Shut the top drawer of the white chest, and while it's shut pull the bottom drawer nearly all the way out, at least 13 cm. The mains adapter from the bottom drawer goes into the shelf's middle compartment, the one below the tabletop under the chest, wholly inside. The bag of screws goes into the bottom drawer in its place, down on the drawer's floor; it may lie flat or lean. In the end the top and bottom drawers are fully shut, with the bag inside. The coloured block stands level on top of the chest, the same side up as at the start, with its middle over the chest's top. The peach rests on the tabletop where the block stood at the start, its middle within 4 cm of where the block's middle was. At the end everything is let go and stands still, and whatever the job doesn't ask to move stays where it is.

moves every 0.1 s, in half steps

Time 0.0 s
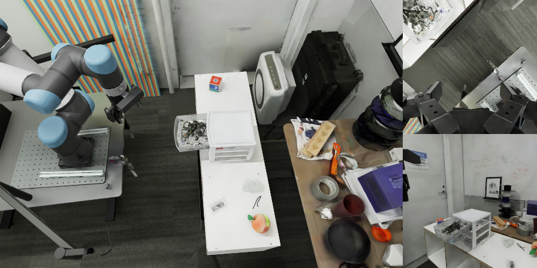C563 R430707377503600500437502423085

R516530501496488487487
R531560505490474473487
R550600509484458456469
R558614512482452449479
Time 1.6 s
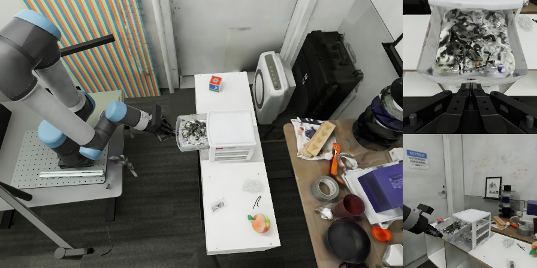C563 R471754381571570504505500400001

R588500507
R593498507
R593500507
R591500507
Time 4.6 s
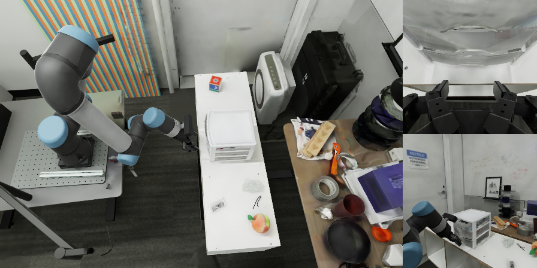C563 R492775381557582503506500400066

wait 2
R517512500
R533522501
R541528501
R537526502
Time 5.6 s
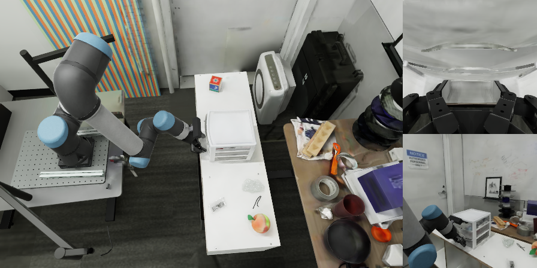C563 R501781381557582503505500400061

R501502501500500500465
R501500501500500500473
R496498501500500500476
R492496500500500500483
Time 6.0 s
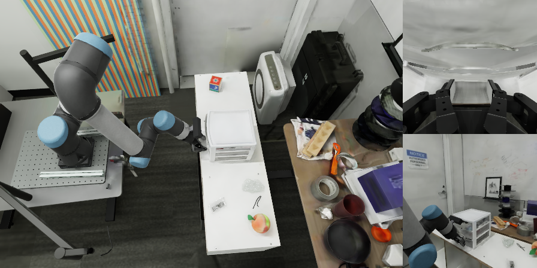C563 R501781381557582503505500400047

R466496500499500499483
R441496498499500499483
R419496497
R416496494
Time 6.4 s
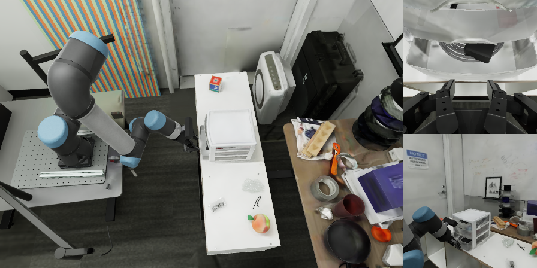C563 R490781381557582503505500400047

R414496494
R414494494
R414494494
R414494494
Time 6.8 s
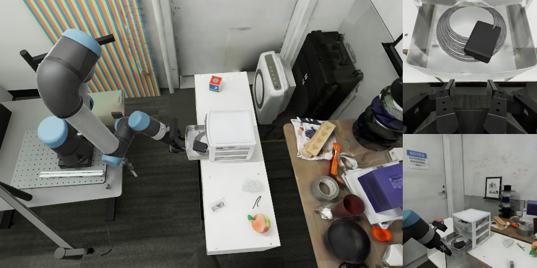C563 R474781380557582503505500400047

R429494495
R445494497
R475494498
R490494499
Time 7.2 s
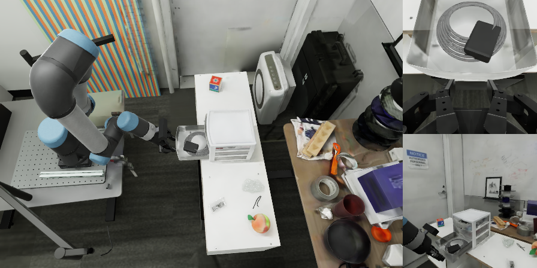C563 R465781380556582503505500400047

R503494497
R501494499
R501496499
hold
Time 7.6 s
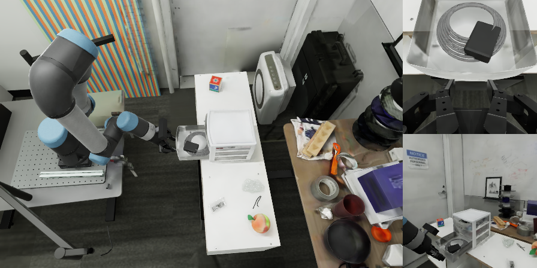C563 R465781380557582503505500400047

hold
hold
R500500500500500500517
R500500500500500500517
R484482499500500500517
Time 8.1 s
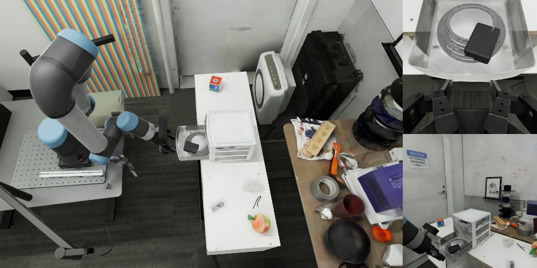C563 R465780380557582503505500400060

R472466498500500500508
R477432497
R494410500
R537408494500520497500
